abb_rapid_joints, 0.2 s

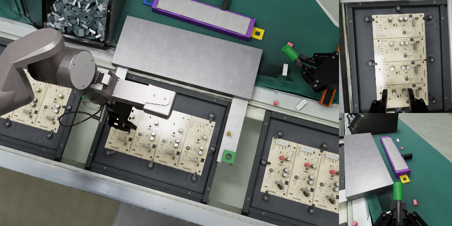R joints 29 51 -44 -83 34 3 47, 485 -131 65, 33 83 -45, 94 -35 5, 9. L joints -40 70 58 -125 -10 43 -66, 282 177 49, -5 -35 -94, -100 3 4, 37. Camera 141 45 854, 20 8 -98, 27 -96 -2
T_ROB_R: MoveAbsJ [29.3,50.9,-44.0,-82.6,33.8,3.0,46.8], vmax, fine, tool0;
T_ROB_R: g_MoveTo 9.4;
T_ROB_L: MoveAbsJ [-40.2,70.2,58.2,-124.6,-10.3,42.6,-65.6], vmax, fine, tool0;
T_ROB_L: g_MoveTo 37.0;

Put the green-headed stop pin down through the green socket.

T_ROB_R: MoveAbsJ [25.5,52.6,-43.0,-85.0,35.2,-0.3,45.5], vmax, fine, tool0;
T_ROB_R: g_MoveTo 0.0;
T_ROB_L: MoveAbsJ [-40.9,64.8,56.6,-118.9,-13.9,39.2,-65.9], vmax, fine, tool0;
T_ROB_L: g_MoveTo 37.8;
